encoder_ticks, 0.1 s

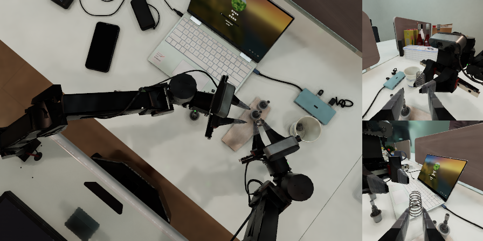R joints -9 123 64 61 -71 0, 490 -224 148, 49 87 -1, 87 -49 1, 18. L joints -39 139 104 32 30 1, 477 -175 179, 37 -93 -4, -93 -37 2, 34. Camera 294 -110 889, 10 7 -99, 62 -78 0
1950,3449,2776,2741,1246,2052,18,1609,3626,3234,2414,2393,2062,34

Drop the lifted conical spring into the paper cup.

1912,3464,2865,2514,1224,1907,5,1634,3537,3092,2494,2424,2063,35
